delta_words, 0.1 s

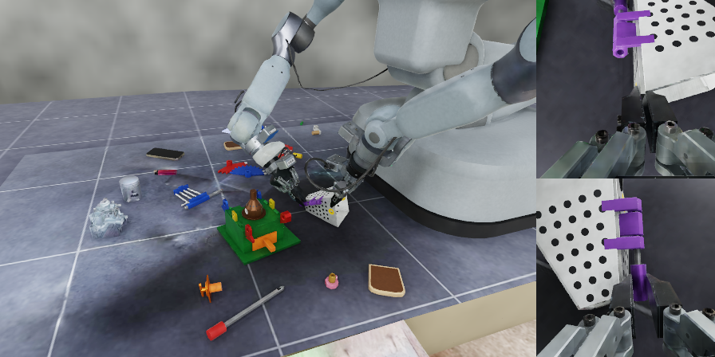R 108 543 851, 61 64 -47, -68 13 -72, 13. L 183 514 793, -27 90 34, 72 -4 69, 3. Camera 584, 0 48 88, 100 0 0

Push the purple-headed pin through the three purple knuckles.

R right 8 up 4 near 5 tipaway 0 close 13 L close 3
